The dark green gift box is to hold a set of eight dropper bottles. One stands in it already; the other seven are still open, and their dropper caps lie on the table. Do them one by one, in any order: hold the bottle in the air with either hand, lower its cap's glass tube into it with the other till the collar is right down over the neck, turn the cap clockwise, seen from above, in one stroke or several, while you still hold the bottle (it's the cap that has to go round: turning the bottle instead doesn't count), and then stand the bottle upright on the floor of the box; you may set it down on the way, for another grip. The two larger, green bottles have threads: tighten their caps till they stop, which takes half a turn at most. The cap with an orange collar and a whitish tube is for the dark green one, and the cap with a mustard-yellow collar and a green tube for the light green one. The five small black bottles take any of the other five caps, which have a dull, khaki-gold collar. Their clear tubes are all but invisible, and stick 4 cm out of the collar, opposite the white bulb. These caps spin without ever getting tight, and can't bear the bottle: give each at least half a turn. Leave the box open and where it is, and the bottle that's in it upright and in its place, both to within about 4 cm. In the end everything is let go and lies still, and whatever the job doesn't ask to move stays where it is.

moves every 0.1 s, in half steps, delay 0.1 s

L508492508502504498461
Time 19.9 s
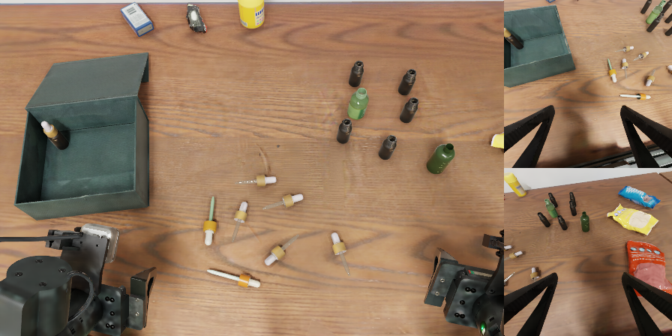C564 R568651289514564575598503479091 L448653288520571568597495477091

L515482515502506498461
L532466531504512496482
L546450540506520494500
R494496500496492494460 L565432557509528488500
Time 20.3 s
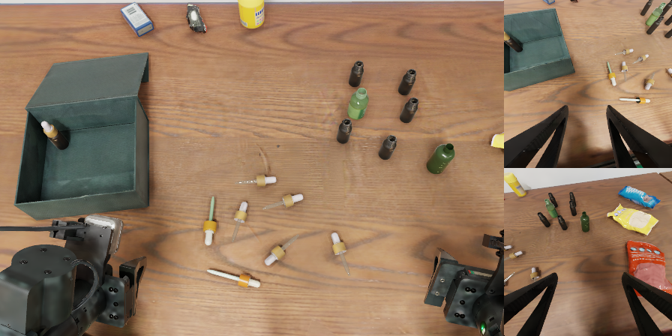C564 R568651289514564575598503479091 L450651293521571567597494475052

R488492501492484490460 L579420570513534485500
R476482503483468479478 L592422578513538485500
R468466506479454471500 L598428579513540487500
R457452514474436461500 L604436583513542487500
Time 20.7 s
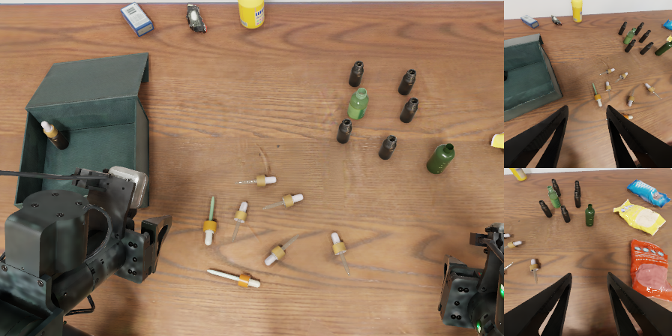C564 R564652289509572569600494493048 L463641307535565568592490462052

R449448520472424455500 L608442585515544487500
R433454529472412451500 L612454585517546485500
R424458534472404449500 L614462585517546485500
R416466536474400451500 L616474583517546487500
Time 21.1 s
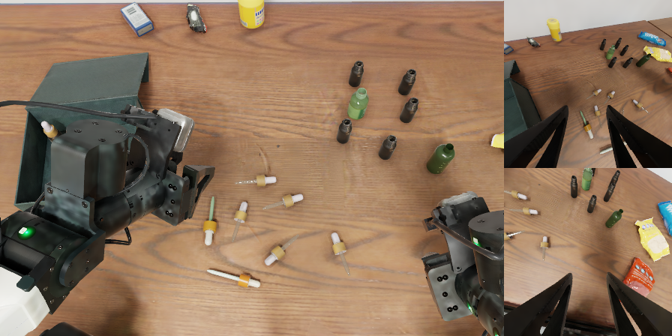C564 R555647292501584554589475538048 L478637324551558563582487445052

R410470540474398451500 L620482582519546487500
R402482539476394453500 L620502576521548487500
R394492537478392457500 L618516570521548485500
R385508530478392459500 L615534561519548487500
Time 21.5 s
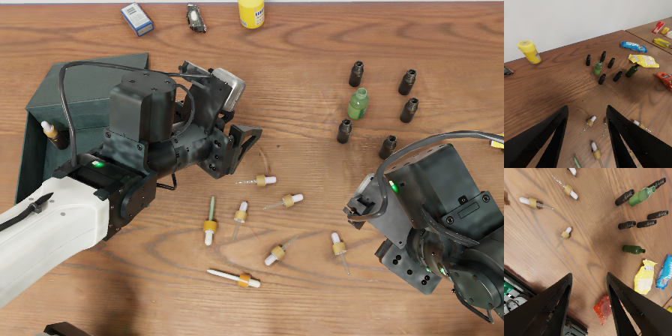C564 R540647298501594535547469583048 L496640340567548557569488429052

R377514526476390461500 L613544553519548487500
R373530516476390463500 L608558541521548487500
R372540508476392465500 L602570531523548487500
R380552494476398469500 L593584514521546487500
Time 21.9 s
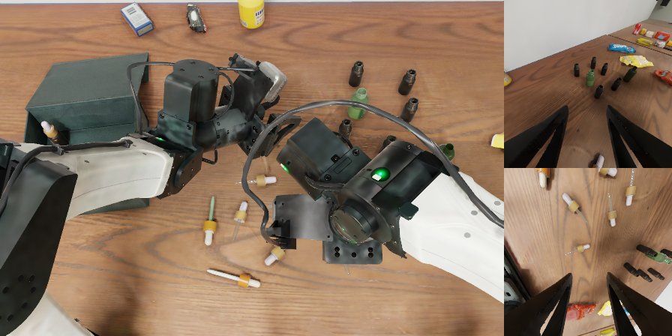C564 R520654300507598520488481597048 L511652350580538546553492416052

R383558488477402473500 L586592502521546489500
R422536492485432485500 L560556491516534493500
R456510498494460494500 L537520488510524496500
R476490505500482504500 L524482495512516493500
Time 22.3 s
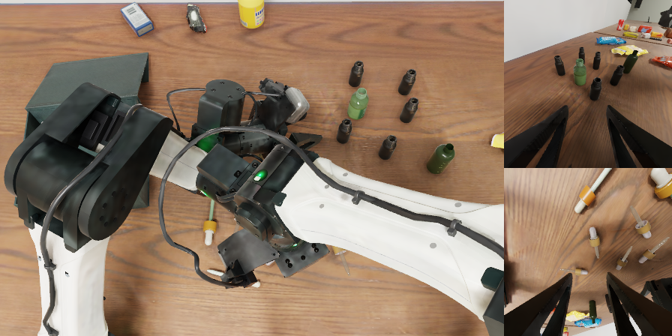C564 R508663298514598512450496587048 L519667350587534536540494408052

R480486507502490506500 L522476501512512493500
R482488505502494504500 L518484499510510496500
R482488505502496504500 L516486499508508496500
R484492503 L514490497506506498500
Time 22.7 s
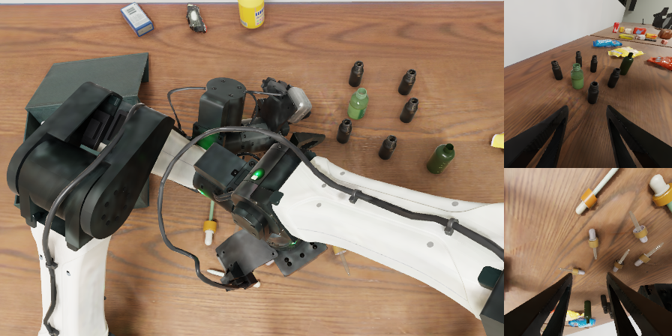C564 R506662299513598514447495585048 L520664351589531534537497407052

R492498500 L510498496
R498500498 L506500498
hold
hold
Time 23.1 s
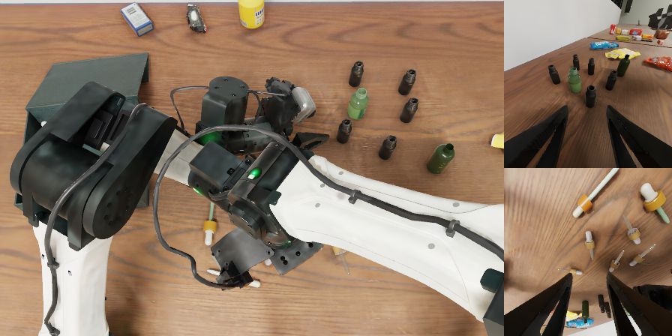C564 R505661299512598514447494584048 L522664350589530533535498406052

hold
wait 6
R514498501502506508512
R526496505503512516512
R558492505506526532506
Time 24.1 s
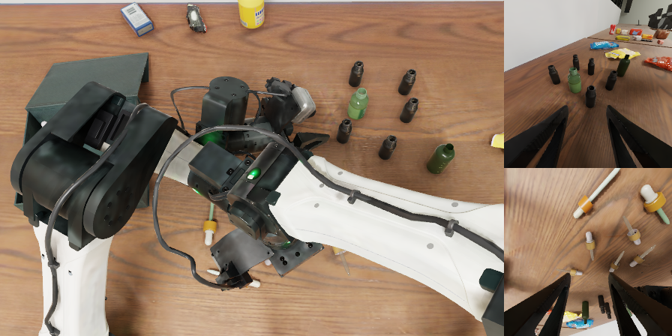C564 R506661299511598514447494585057 L522664350590530533535498406052

R580484508510536544500
R598480507511544554500
R600484503511546558500
R594490499507544558500
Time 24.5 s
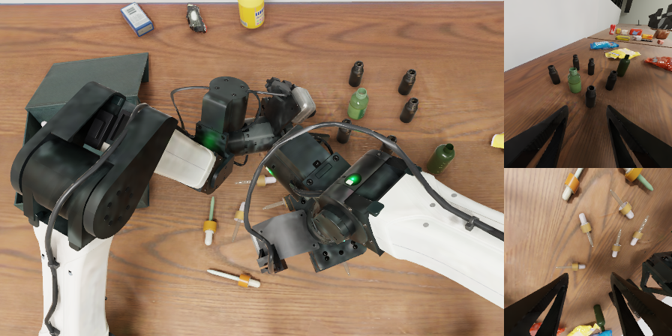C564 R521658302487596523474474593060 L522664350590530533535498406052

R582494498507538556500
R568498499506532552500 L494500490500502508488
R560502499506528550500 L487502477499506516488
R552504501506524548500 L478496455501512530494
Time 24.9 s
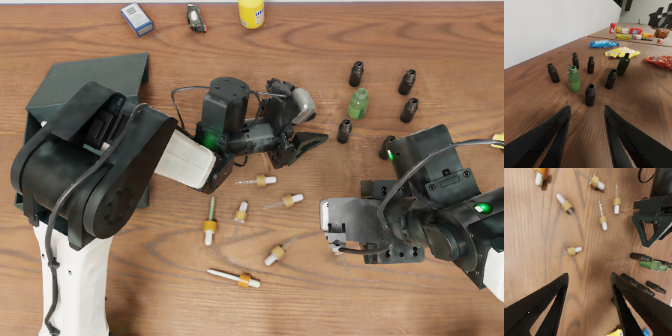C564 R536657305469589535507466594060 L521667348588536530534495406041

R548504506508522548500 L471474441510516538500
R547504510510522550500 L462464424516522547500
R547504512510524552500 L454474412517526555500
R551506518513528555500 L445486401519532565500
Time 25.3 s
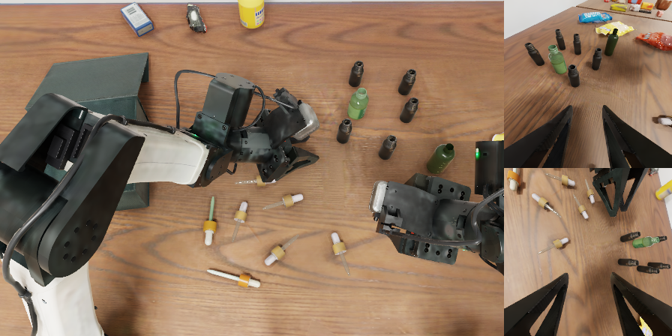C564 R547657309458578547533465588060 L516666335579559518525496403041

R553512523513530561500 L441490397519534571500
R562518531513536569500 L437490399522536575500
R566520537516540577500 L437486407522538577500
R560520535512542580500 L438480417522536577500
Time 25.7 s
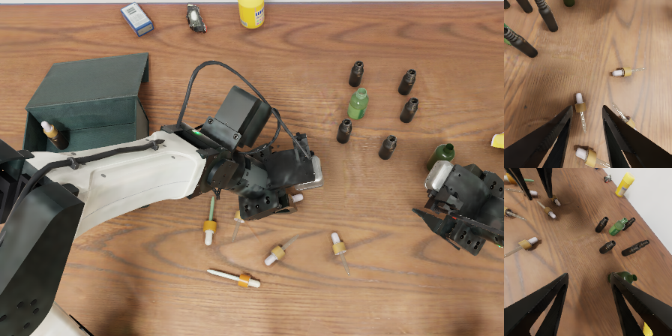C564 R563659320452557567561466572060 L506668312549587501504499400041

R549520528506540582500 L436480419522536577500
R537518518500536578500 L436482421522532575500
R533522512492532576500 L436484425520530573500
R520532507487526569500 L443488441519524563500
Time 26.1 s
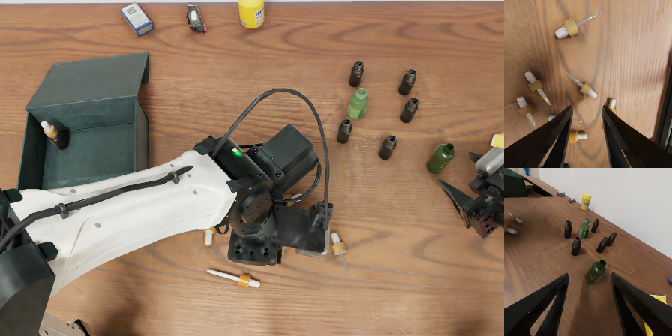C564 R574661329454533582581477554060 L497667293506600496480498402041

R514540507485522561500 L452494454517516553500
R500542500482516547500 L467510480514506533500
R494540496484510535500 L476522497509498520500
R494522494489508521500 L480516507507496512500
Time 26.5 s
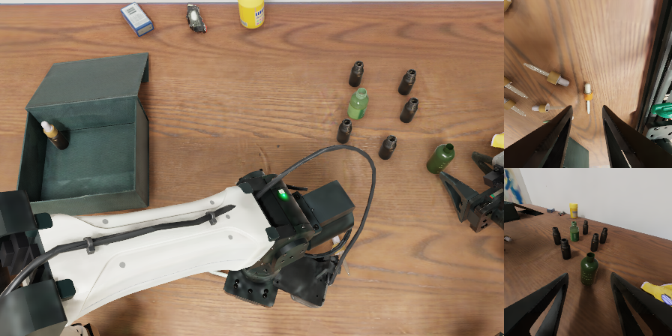C564 R576667332455526585588495548060 L493667286486599502471498404041

R496512492491506514500 L482510503504496508500
R496502494494504508500 L482506501502496508500
R498502494496504504500 L482506499502496506500
R498502494 L484506499502498506500
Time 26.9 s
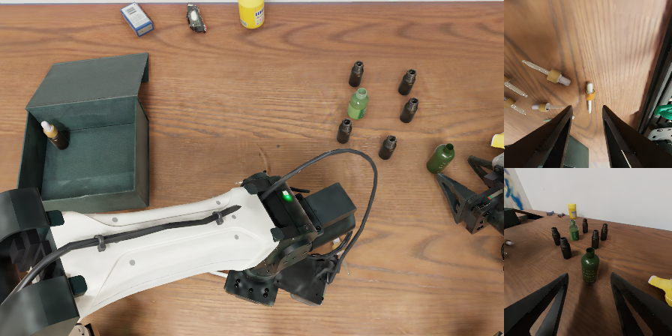C564 R576669332454526585588501547060 L493668287485599503472498404041

R498502494 L484506497500498506500
R498502492 L484506497
R498502494 L486506495
R500500496 L490504496
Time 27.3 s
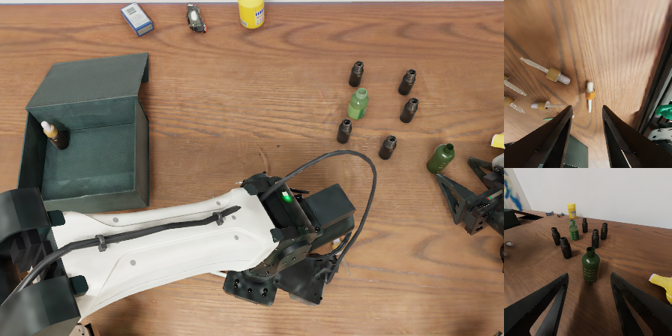C564 R575669331455526585589502546060 L491668287483599503473499404041

L494502498
hold
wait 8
R496506510 L498510500500500500493
R493514520 L498518500500500500493
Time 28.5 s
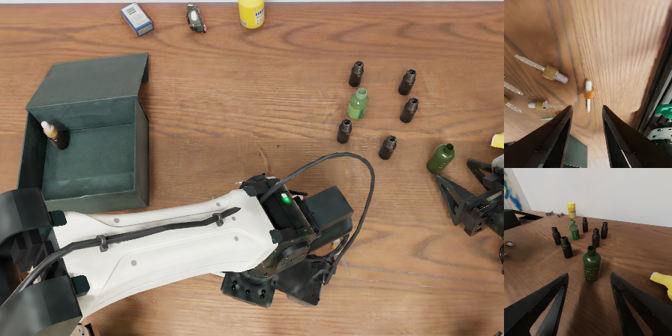C564 R575668331456526586589501546060 L491669287482598503473498404038

R488530533 L496532500
R484544543494500504500 L498540500500498500500
R486538545494502504500 L496542500
R486530543494504504500 L494540500
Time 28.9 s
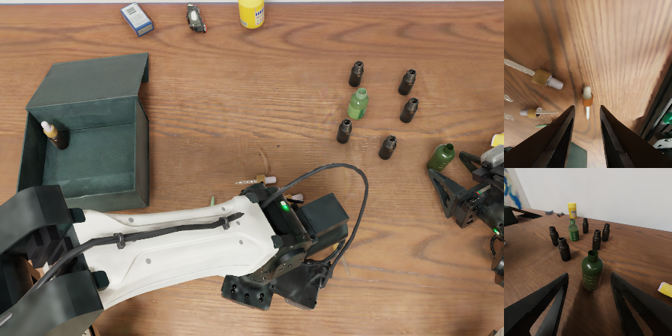C564 R572672336454525585588499547060 L490675286482598503473498404035

R493522528494504504500 L496532500
R499518518494504504500 L498526500
R502516510496504504500 L500516502
R500514508 L502508502
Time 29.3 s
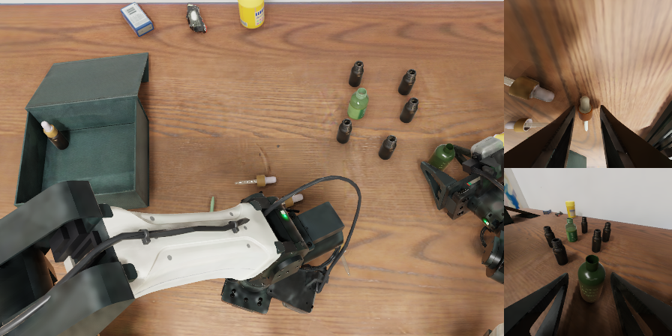C564 R572672339456525586589500546060 L489680286482598503473498404035

R500516506
R498514506 L502502504
R498510506 L502502504
R500506504 L502502502
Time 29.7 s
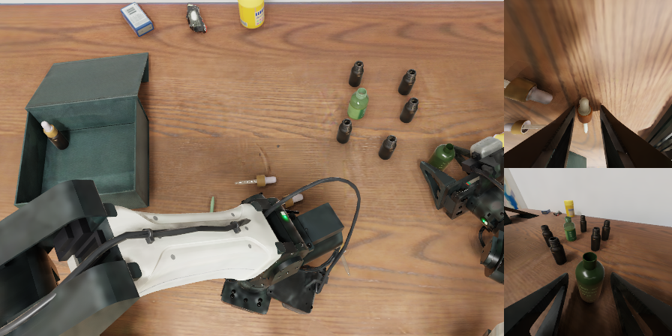C564 R571674340456526586589502546060 L489680286482598503473498404035

L502500502
hold
hold
hold
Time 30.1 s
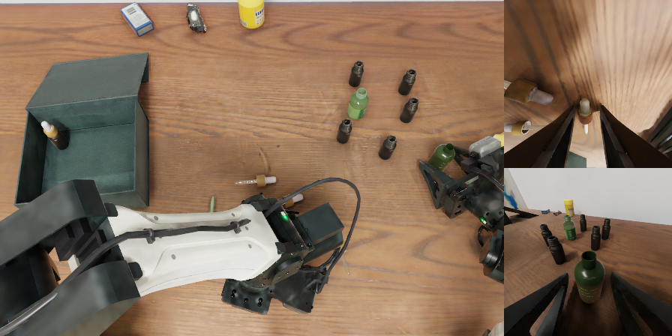C564 R572674340455526586589502546060 L489680286482598503473498404035

R500500500500500500460 L502500502502498498474
R500500500500500500460 L502500502502498498474
R500500500500500500479 L500500500500498500489
R500500500500500500488 L498500500500498500491
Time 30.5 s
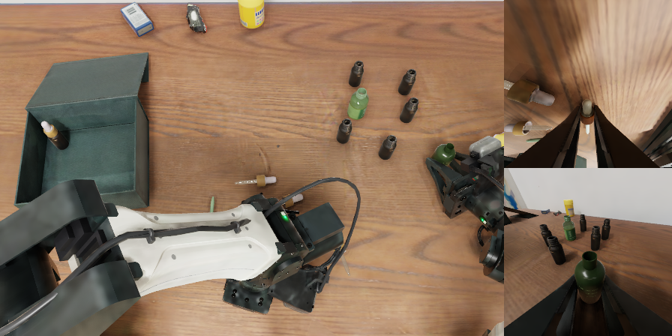C564 R572674340456526586589502546031 L490680286483598503473498404018

R500500500500500500487 L498500500500500500491
R500500500500500500487 L498500500500500500491
R500490498 L498488500
R502478496 L496478502
R504458492 L496454506
R506440490 L496432510
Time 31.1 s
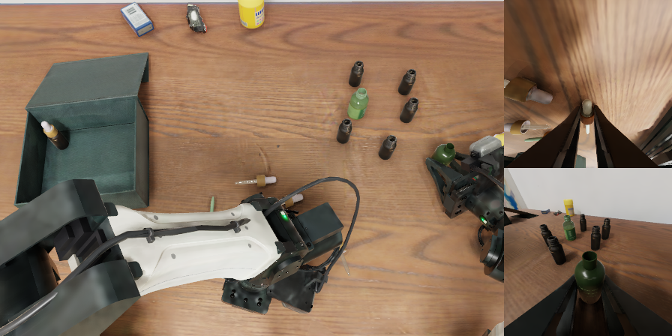C564 R571674340455528585589505545031 L487679285479598501474496404018

R483424479506486496490 L513410515497500484490
R463420470506474496490 L525400517491500476490
R424436458512454495490 L541410510472502457490
R394450451516440493490 L560422497453504442490
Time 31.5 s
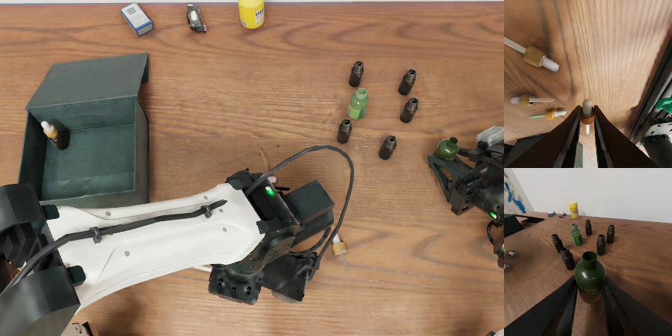C564 R568664337448529580585508552031 L486667288483599496478492403018

R371470444514430495490 L578424496444508423490
R365468442520426495490 L592418498441510407490
R369462448526426495490 L597400511449512392490
R376458454528426497490 L597382521458512384490
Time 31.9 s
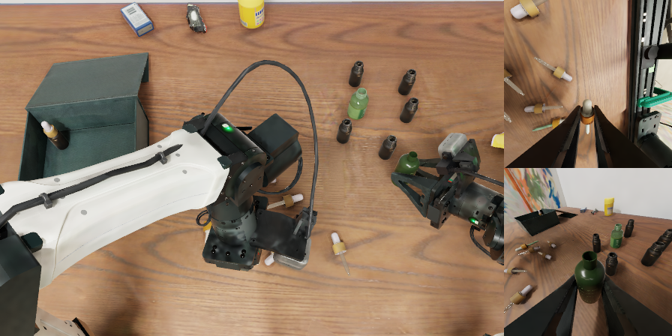C564 R546665327423532556562514577031 L493659291520593470476475406018

R378456458532426498490 L588368536470510381490
R380456458534426500490 L576358544480506379490
R382456458532428504490 L559352555492502382490
R384460458532430506490 L545346564503500386490
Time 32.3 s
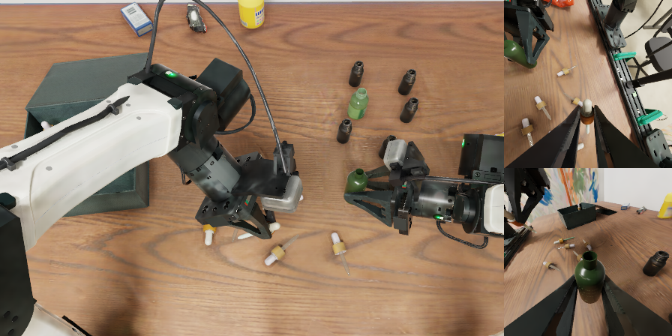C564 R526663319408531522528514595031 L501643300564567462467479408018

R394466461528436509490 L529352565511498395490
R404474463525442511490 L517360561515496403490
R427476472523454511490 L516392541514500419490
R441476479521464513490 L519420525515502431490
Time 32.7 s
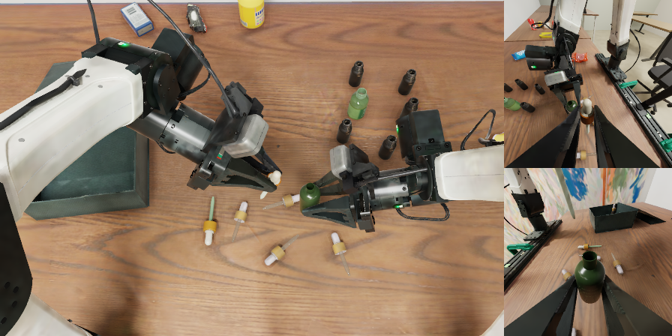C564 R509661313405530493496509599031 L502628310588536468467497406018

R459478486517474511490 L522454507512506449490
R469480489513480511490 L521478489504508466490
R482480493511488512490 L519496481499510478490
R490482496509492512490 L517500483497508484490
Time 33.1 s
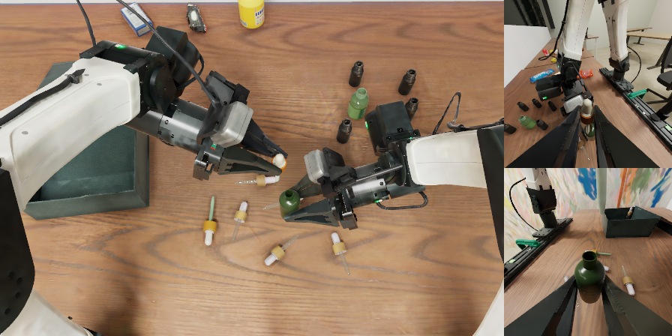C564 R504661311406530484485505599031 L504625311592523468466507406018

R494482496505494512490 L515494485499508486490
R494480498503496512490 L511488487499506488490
R494480496502496510490 L510484490499504488490
R496480496502496510490 L510484490499504488490
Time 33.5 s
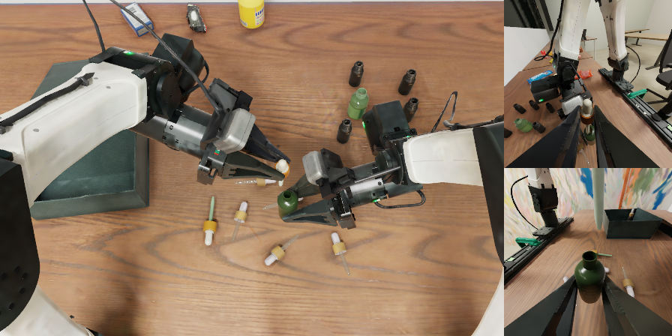C564 R504660311406529484484504599031 L505627311592522467464508407018

R496484498502498508490 L510482490497504488490
R496486500504498506490 L510480490497504488490
R498492498 L506484494498504490490
R500494500 L504488496500502494490
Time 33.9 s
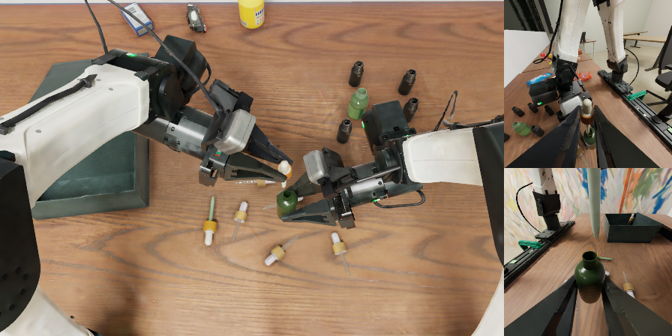C564 R503659310405526482483503598031 L506626309592519466464508407018

R500496500 L504492500
L502494502
hold
hold
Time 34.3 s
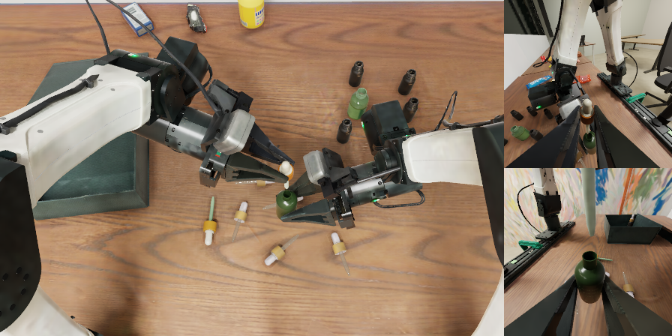C564 R503659310405526482482502598031 L506625309592517465463509407018

hold
hold
hold
hold
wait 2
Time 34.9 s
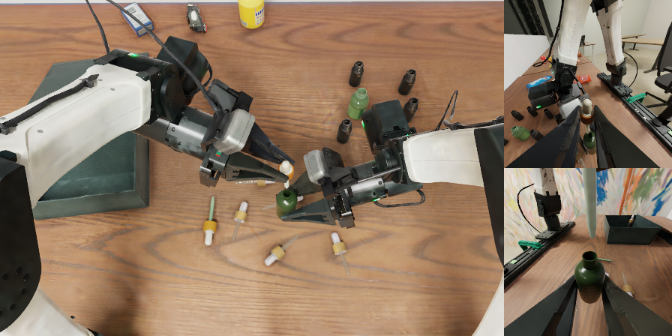C564 R503658310405526482482502598031 L506625309592517465463509408018

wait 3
R500502504 L500508502
R500502506 L500516502498500502490
R500502508 L500522502
R500502508 L500528502494500502490
R500504506 L500526502
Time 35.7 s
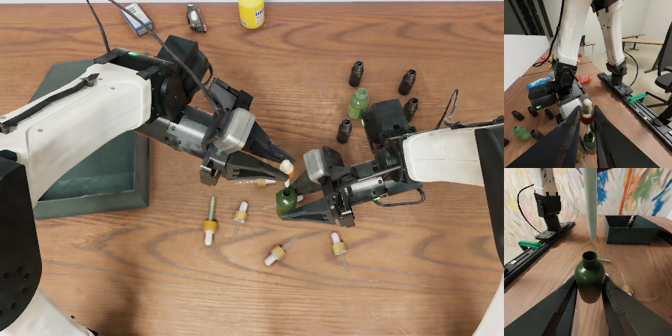C564 R503658311405526482482502598031 L506625310592517465463509408018

R500504504 L500522500
R500504504 L498518498
R500504504 L498518498
R500504504 L498516498
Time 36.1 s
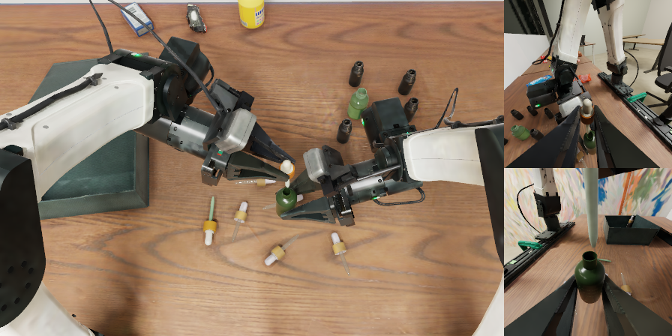C564 R503658311405526483482501598031 L506626310592517465463509408018

R500506502 L498516498
R502506500 L498514498
R502506498 L498510496
R502506500 L498510496
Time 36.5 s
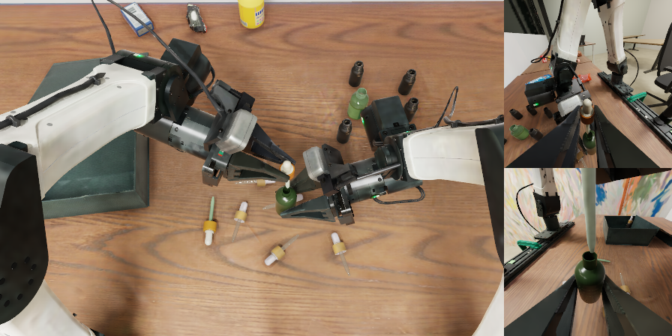C564 R503657311405526483482501598031 L506627310592517465463508407018

R502506500 L498506498
R502504500
hold
hold
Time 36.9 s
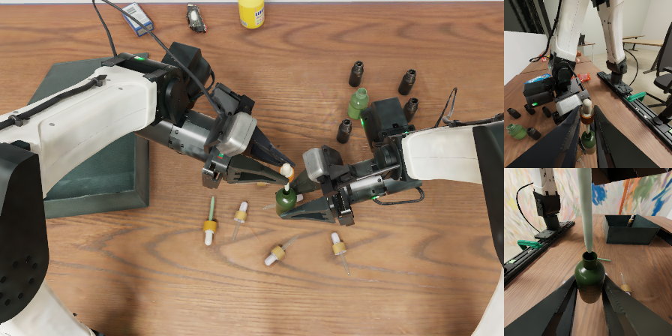C564 R503658311405526482482502598031 L506628310592517464463507407018

hold
L500506500498500502490
L502512502496500502490
L502516502494500502490
L500516504494500502490
L500516504492500504490
L502514504494500502490
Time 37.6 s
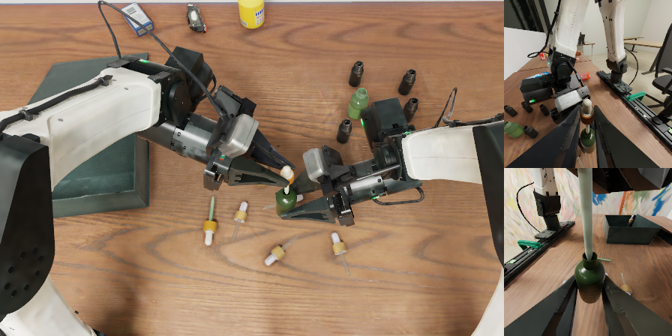C564 R503658311405526482482502598031 L507631310592517464463504407018

L502512504496500502490
L502512504494500502490
L502512504494500502490
L502514504
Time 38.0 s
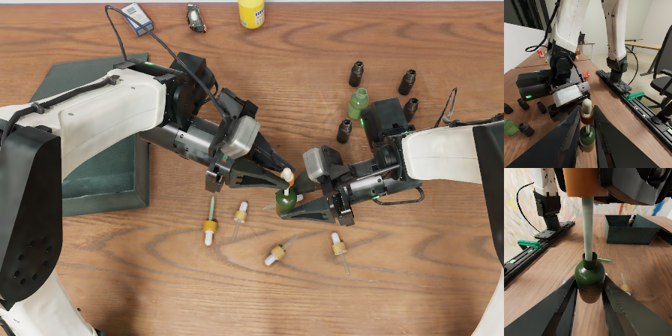C564 R503658311405526482482502598031 L507634310591517463463500407018

L500512504
L500512502
L500514502
L500516500
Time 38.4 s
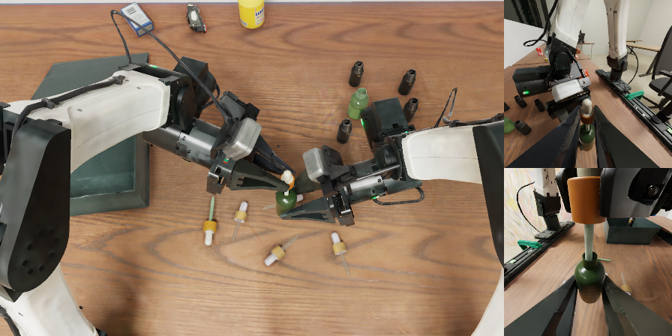C564 R503658311405526482482502598031 L507636311591517463463499407018

L500514500
L502516500
L502516502
L500516502
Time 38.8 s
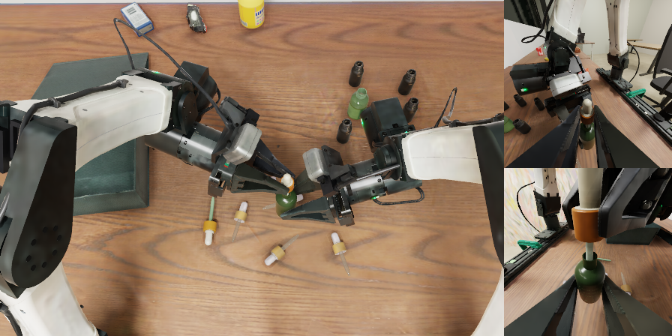C564 R503658311405526482482502598031 L507638311591517463463500407018

L500516500
L500516500
L500514500
L500514502
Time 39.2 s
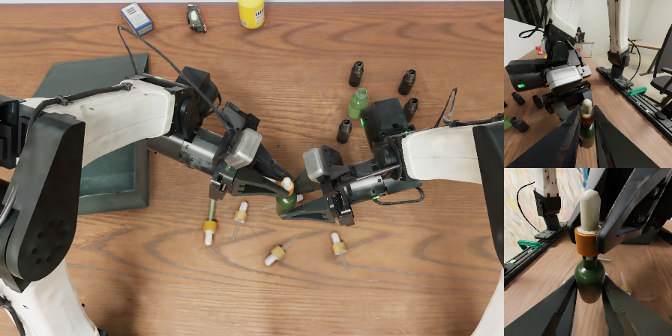C564 R503658311405526482482502598031 L507641311591517463463500407018

L500516502
L500516502
L500516500
L500516500
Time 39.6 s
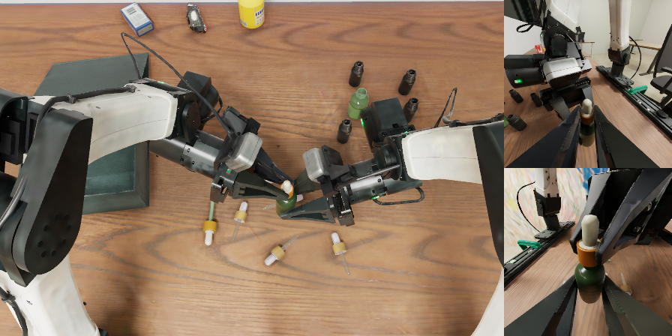C564 R503658311405526482482502598031 L507644311591517463463499407018

L500514500
L500510500
L500504500
hold
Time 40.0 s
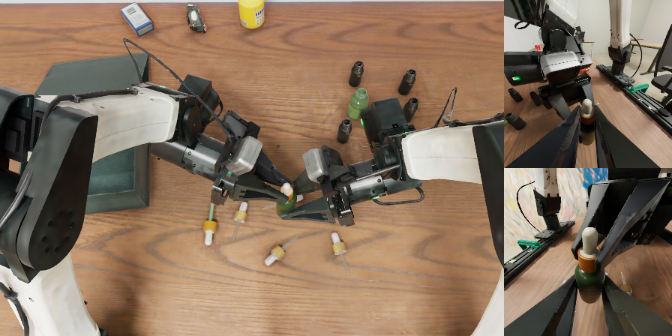C564 R503658311405527482482502598031 L507645311591517463463500407018

hold
L500496508500498500524
L501488516502498500524
L497486514500498502516
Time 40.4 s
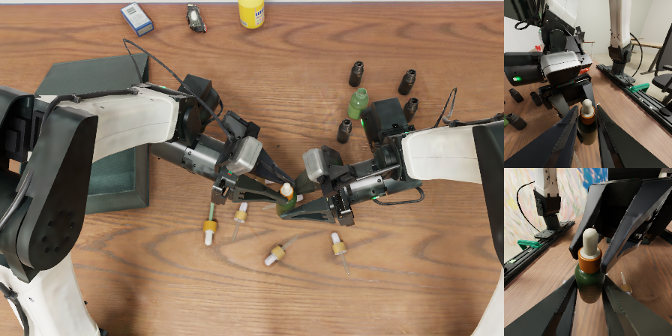C564 R503658311405527482482502598031 L507646311591517463463501407041

L495486516
L481480523506498500513
L469476530512500497513
L457472526520494499506
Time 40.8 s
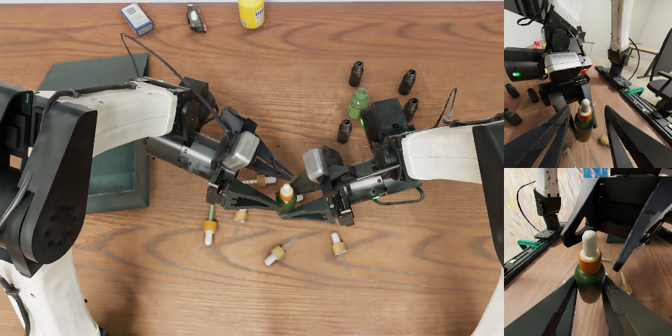C564 R503658311405527482482502598031 L504643311591516463464489407053

L453472522530490499500
L468474506526484505500
L485472489521478511500
L497470480501470518500
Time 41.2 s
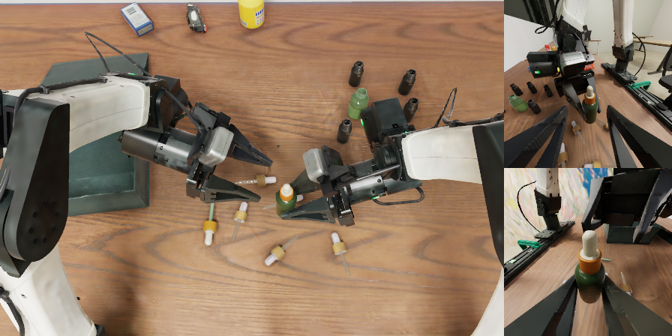C564 R503658311405526482482502598031 L498643315595521475472513405053

L501472474477462523500
L503484472463450528500
L501490476461438530500
L501494480459422532500
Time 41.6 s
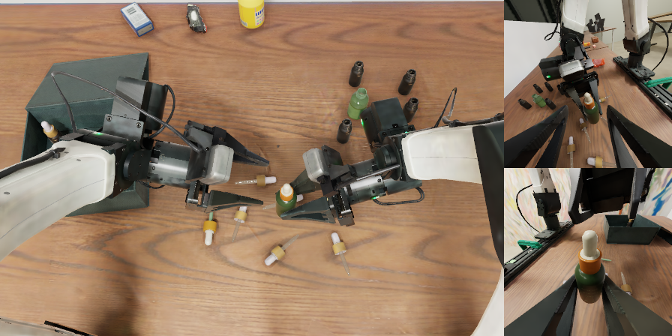C564 R503658311405526482482502598031 L498639311596527492487516402053

L499498488462410534500
L502484504467402532500
L503466526477396527500
L498478534477394529500
